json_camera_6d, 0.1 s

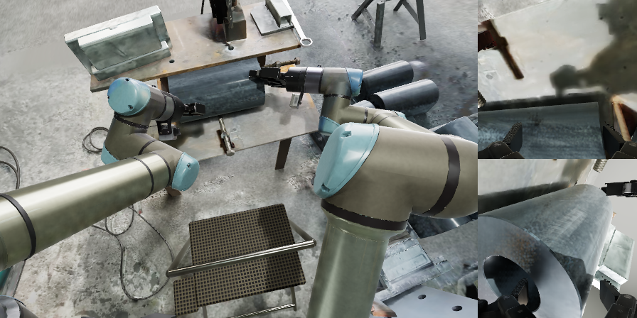R 50 -272 806, -92 -18 36, -37 4 -93, 80. L -164 -148 792, 20 -7 98, -98 5 21, 88. Camera 730, -5 -45 -89
{"right": {"position": [0.050, -0.272, 0.806], "rotation": [-0.148, 0.983, 0.104, -0.371, 0.042, -0.928], "gripper": 0.080}, "left": {"position": [-0.164, -0.148, 0.792], "rotation": [0.067, 0.996, 0.056, -0.977, 0.055, 0.205], "gripper": 0.088}}

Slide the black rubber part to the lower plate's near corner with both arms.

{"right": {"position": [0.050, -0.272, 0.806], "rotation": [-0.150, 0.983, 0.104, -0.372, 0.042, -0.927], "gripper": 0.080}, "left": {"position": [-0.160, -0.146, 0.789], "rotation": [0.065, 0.996, 0.058, -0.976, 0.052, 0.212], "gripper": 0.088}}
